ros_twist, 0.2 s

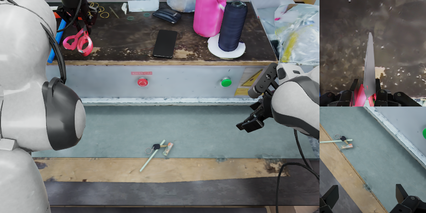R 430 -260 292, 28 36 -89, 78 -62 0, 88. L 723 271 402, 9 0 -100, -4 -100 0, 30. Camera -2 7 933, 59 0 -80, 0 -100 0

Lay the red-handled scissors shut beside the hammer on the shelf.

right_twist: {linear: {x: 0.000, y: 0.000, z: 0.000}, angular: {x: 0.00, y: 0.00, z: 0.00}}
right_gripper: {position: 0.088}
left_twist: {linear: {x: 0.069, y: 0.030, z: -0.085}, angular: {x: -0.02, y: -0.04, z: 0.16}}
left_gripper: {position: 0.000}
